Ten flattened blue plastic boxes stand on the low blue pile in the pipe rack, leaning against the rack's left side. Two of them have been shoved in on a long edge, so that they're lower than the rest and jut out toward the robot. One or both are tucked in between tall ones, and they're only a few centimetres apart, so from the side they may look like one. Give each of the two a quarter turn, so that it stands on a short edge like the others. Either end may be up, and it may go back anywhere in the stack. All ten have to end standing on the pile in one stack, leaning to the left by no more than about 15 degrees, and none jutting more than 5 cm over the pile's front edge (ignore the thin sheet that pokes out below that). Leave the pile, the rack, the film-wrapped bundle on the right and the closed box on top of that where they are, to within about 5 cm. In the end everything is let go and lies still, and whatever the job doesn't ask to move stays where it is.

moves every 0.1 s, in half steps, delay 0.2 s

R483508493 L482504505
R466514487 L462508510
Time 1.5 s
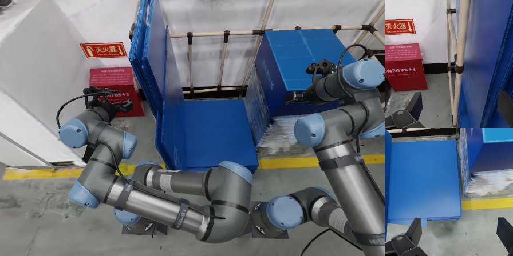C557 R605652381501588548600500499088 L424652386504553585600499496088

R430528474502498499490 L423522522
R408538466504498499490 L399532528
R379548456505498497481 L373550531500498500500
R372552452505500497490 L364558527500496500500
R364554450505498497481 L354560509500488500500
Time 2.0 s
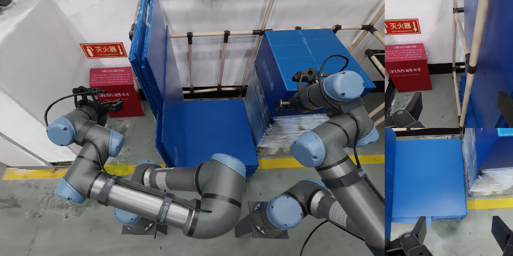C557 R592657376501587549600500499078 L410656390504553585600499496088

R366554450506498500490 L352556494500484500500
R366554450504498499482 L353552476500478500500
R366556450505498497491 L354552466500478500500
R369562449505498497482 L358550450500474500500
R369568449505498497490 L361552441500474500500
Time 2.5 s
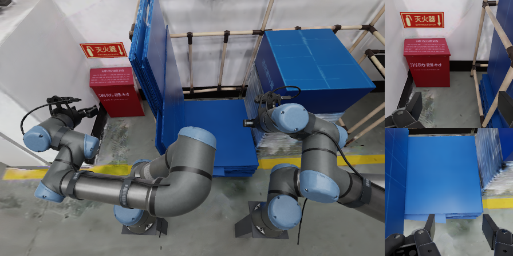C557 R561669365501585552600498500055 L377668390494553585600500507088

R377578451505498497484 L368550430500474500500
R380586454505498497492 L370550422500474500500
R391600457507498498486 L377550412500472500500
R399608460505498497492 L383550405500472500500
R415620462505498497488 L392550397500472500500
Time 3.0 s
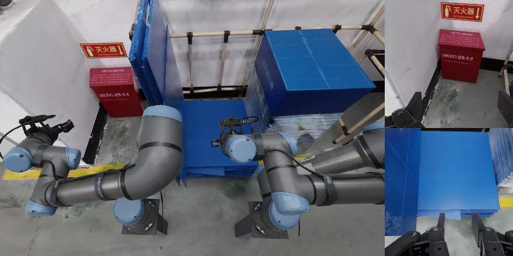C557 R535685354502583555600496502034 L349678377478553582597500526088

R423626464505498497495 L395552392500472500500
R438636468505498497492 L403554386500472500500
R445642472505498497500 L408554381500472500500
R460648479504498499495 L418556376500472500500
R468650481 L426556371500472500500
